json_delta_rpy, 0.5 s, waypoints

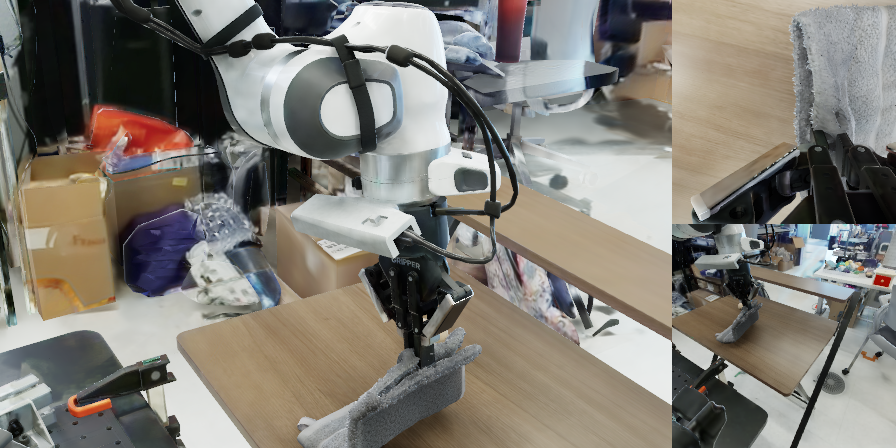R 581 10 122, 2 -15 -99, -21 97 -15, 11. Camera 142 -596 592, 45 80 -40, 87 -49 0

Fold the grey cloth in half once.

{"arm": {"position": {"x": -5.0, "y": 55.8, "z": 1.6}, "rotation": {"roll": -25.7, "pitch": -5.6, "yaw": -3.8}, "grip": 0.00}}
